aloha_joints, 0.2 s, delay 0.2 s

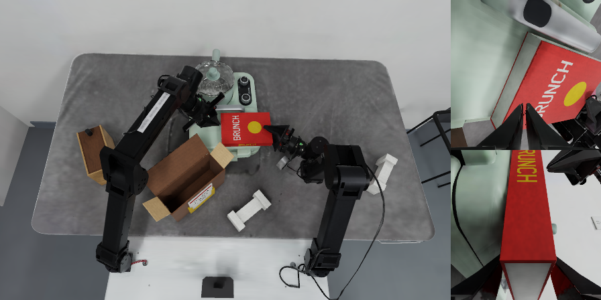R joints -3 128 47 88 -66 -85, 436 -156 104, 48 88 0, 0 0 100, 40. L joints -24 131 128 -68 32 -56, 433 15 150, 2 -58 -81, 45 -72 53, 0. Camera 4 11 941, 39 -3 -92, 2 -100 4
[-0.424, 2.294, 2.232, -1.187, 0.561, -0.969, 0.00, -0.047, 2.239, 0.821, 1.540, -1.144, -1.489, 0.46]

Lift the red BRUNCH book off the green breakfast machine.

[-0.423, 2.295, 2.232, -1.187, 0.568, -0.964, 0.00, -0.047, 2.240, 0.821, 1.540, -1.144, -1.489, 0.00]
